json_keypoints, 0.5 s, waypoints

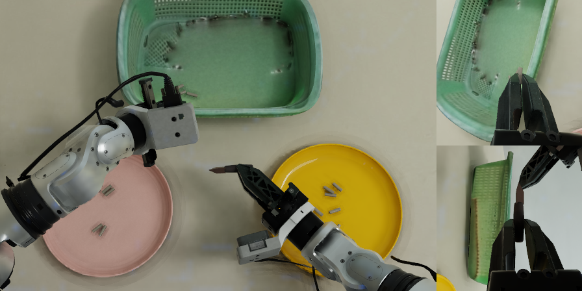R 304 -28 99, 63 78 -5, 6 2 100, 11. L 385 69 111, 61 -49 -62, -79 -29 -54, 4. Camera 81 -18 927, 30 3 -95, 11 -99 0
{"right": {"points": [229.3, -121.5, 105.2, 303.5, -28.5, 83.4, 305.4, -27.9, 113.9]}, "left": {"points": [311.5, 127.8, 186.2, 375.1, 65.6, 104.8, 393.9, 72.5, 117.7]}}

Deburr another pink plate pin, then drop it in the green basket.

{"right": {"points": [230.0, -122.2, 105.6, 304.6, -29.2, 89.1, 305.8, -28.8, 109.0]}, "left": {"points": [371.8, 136.6, 186.6, 421.8, 74.0, 95.7, 449.7, 90.9, 105.8]}}
